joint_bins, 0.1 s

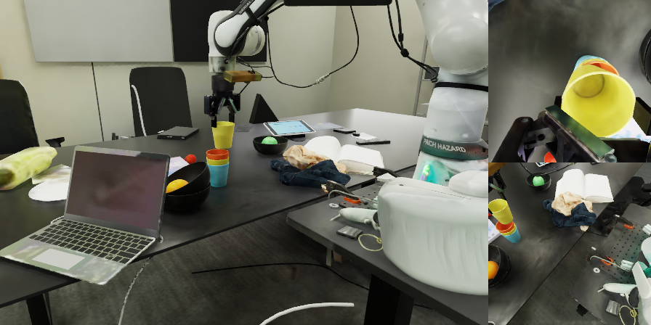R joints 16 28 9 -105 -6 134 13, 592 266 217, 2 2 -100, -25 97 1, 78. Camera -333 775 418, 80 -51 -30, -54 -84 0

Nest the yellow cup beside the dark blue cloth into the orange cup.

129 129 128 130 128 127 128 111
